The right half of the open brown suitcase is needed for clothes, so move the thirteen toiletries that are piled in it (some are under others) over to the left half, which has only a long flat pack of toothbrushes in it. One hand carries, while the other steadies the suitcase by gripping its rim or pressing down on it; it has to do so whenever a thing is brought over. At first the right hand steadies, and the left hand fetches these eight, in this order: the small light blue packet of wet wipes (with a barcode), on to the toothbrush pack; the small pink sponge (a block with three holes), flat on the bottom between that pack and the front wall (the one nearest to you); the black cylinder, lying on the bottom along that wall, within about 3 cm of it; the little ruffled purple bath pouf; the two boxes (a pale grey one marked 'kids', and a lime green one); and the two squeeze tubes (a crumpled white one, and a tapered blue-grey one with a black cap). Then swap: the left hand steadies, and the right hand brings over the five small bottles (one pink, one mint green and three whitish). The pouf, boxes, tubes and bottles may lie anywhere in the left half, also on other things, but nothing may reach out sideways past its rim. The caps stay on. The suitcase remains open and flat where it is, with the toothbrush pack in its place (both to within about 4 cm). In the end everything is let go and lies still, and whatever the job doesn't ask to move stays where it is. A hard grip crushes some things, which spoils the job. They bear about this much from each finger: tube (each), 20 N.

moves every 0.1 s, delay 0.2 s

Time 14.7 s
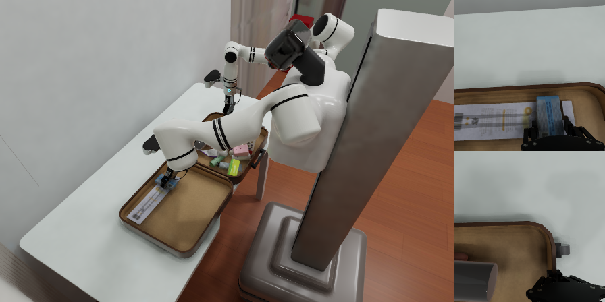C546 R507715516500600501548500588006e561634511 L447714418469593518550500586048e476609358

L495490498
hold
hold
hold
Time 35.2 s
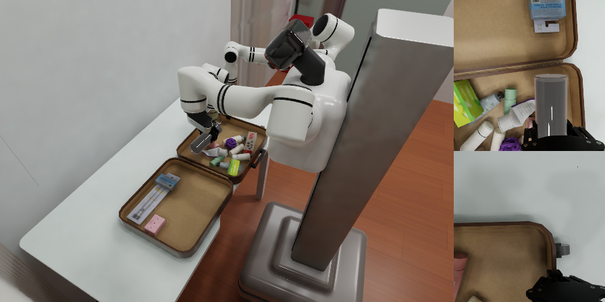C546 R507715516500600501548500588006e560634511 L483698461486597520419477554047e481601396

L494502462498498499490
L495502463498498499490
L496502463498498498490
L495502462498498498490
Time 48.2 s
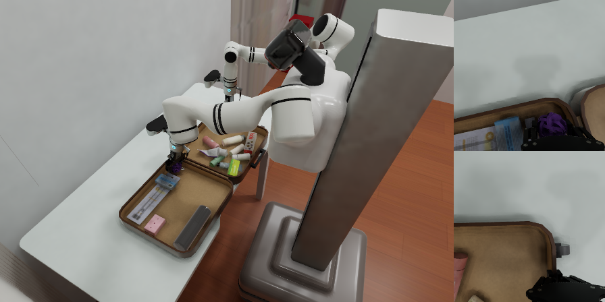C546 R507715516500600501548500588006e560634511 L450715437479596518564500577048e477608377

L500501500500500500505
hold
hold
hold
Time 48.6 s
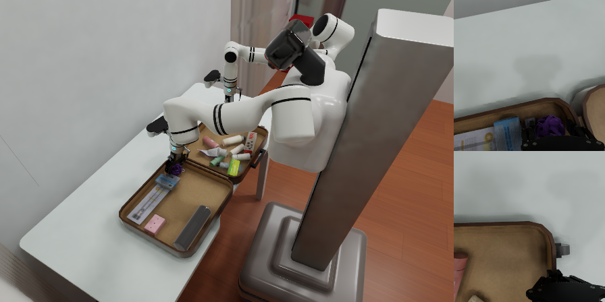C546 R507715516500600501548500588006e560634511 L450716437479596517564500577056e477609378

L500483500
L499465500
L496472501e494486491
L495489498e498497495
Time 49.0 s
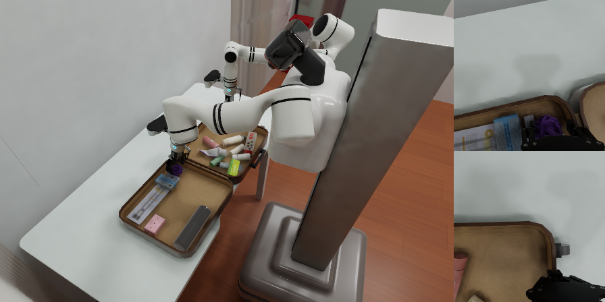C546 R507715516500600501548500588006e560634511 L451712437480596517564499577056e476608377

L500500496
hold
hold
hold
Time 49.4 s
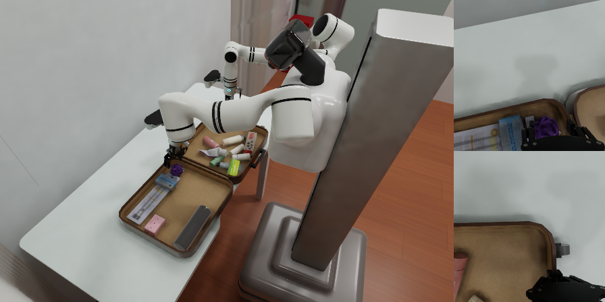C546 R507715516500600501548500588006e560634511 L450707437479596518564500577056e475604375

L510489504501508501500
L522479510502515501500
L527479513502516501500
L526483513502514501500
L529489514502513501500
L530493515502512501500
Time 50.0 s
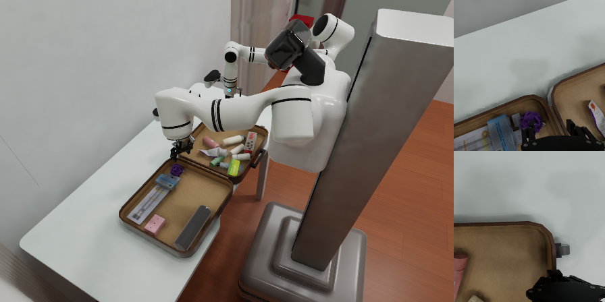C546 R507715516500600501548500588006e560634511 L460701441482596523577499564056e474601373

L532496515501512501500
L534499515501512501500
L535500516502512500495
L535500515502513500495
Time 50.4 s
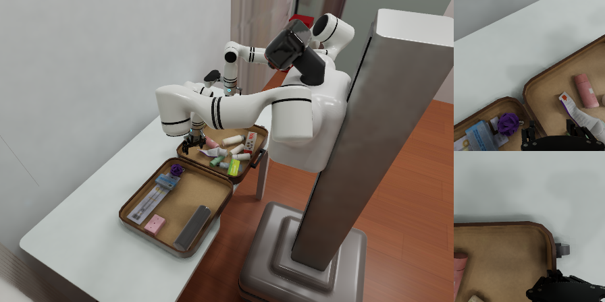C546 R507715516500600501548500588006e560634511 L472698447485595528587499550056e474600375

L535500516502513500500
L535500517502513500500
L536500517502514501500
L536500516502514501500
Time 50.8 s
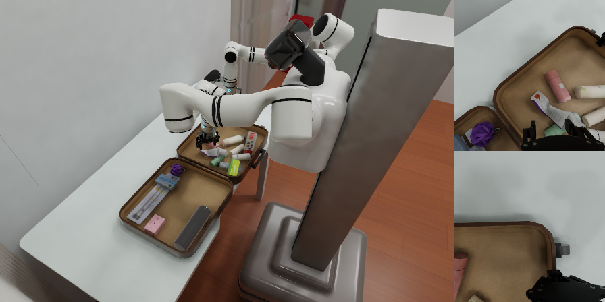C546 R507715516500600501548500588006e560634511 L485698453490594532594498534052e475601380

L536500516501513500500
L536500516501513500500
L536500516502513500500
L536500515502513500500e509509515
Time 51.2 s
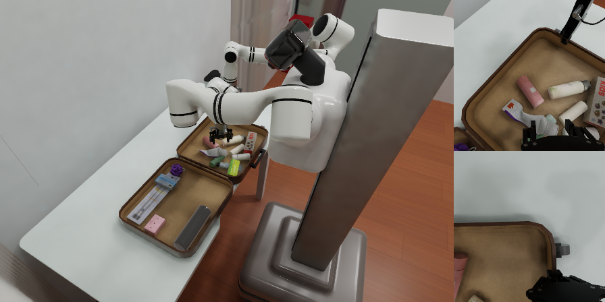C546 R507715516500600501548500588006e560634511 L499698459496593536599499516052e477602386

L536501515502512500500
L536501515501509500500
L521501509500505500500
L519501508501506500500
